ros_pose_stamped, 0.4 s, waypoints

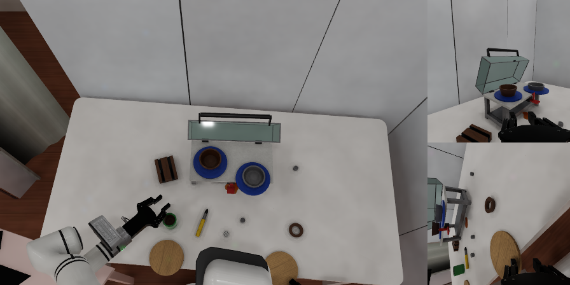R 86 -236 3, 62 52 -59, -45 -38 -81, 36. L 318 179 151, 69 -70 -18, -71 -71 0, 29. Camera 35 32 1284, 39 -1 -92, 0 -100 1
right_pose: {position: {x: 0.0856, y: -0.2362, z: 0.0035}, orientation: {x: -0.809, y: 0.373, z: -0.192, w: 0.410}}
right_gripper: {position: 0.0358}
left_pose: {position: {x: 0.3180, y: 0.1795, z: 0.1506}, orientation: {x: 0.710, y: -0.295, z: 0.590, w: 0.245}}
left_gripper: {position: 0.0290}

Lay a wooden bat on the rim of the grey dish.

right_pose: {position: {x: 0.1056, y: -0.2212, z: 0.0035}, orientation: {x: -0.809, y: 0.374, z: -0.192, w: 0.410}}
right_gripper: {position: 0.0355}
left_pose: {position: {x: 0.3180, y: 0.1795, z: 0.1508}, orientation: {x: 0.711, y: -0.295, z: 0.590, w: 0.245}}
left_gripper: {position: 0.0300}
